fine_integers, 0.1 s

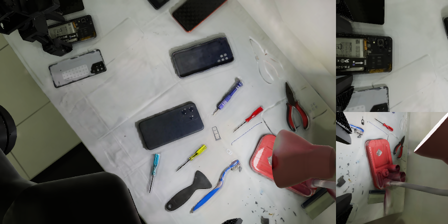R 279 -219 127, 83 14 -54, 16 -99 -1, 82. L 215 507 10, 43 -17 -88, -36 -93 1, 73. Camera 203 24 1022, 9 12 -99, 79 -62 0
27939,-21854,12718,-26800,-2051,-14560,8240,21459,50689,1020,29154,-5335,7190,7291

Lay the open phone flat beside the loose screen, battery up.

27939,-21854,12718,-26800,-2051,-14559,8240,21641,50701,216,29145,-5409,7229,5736
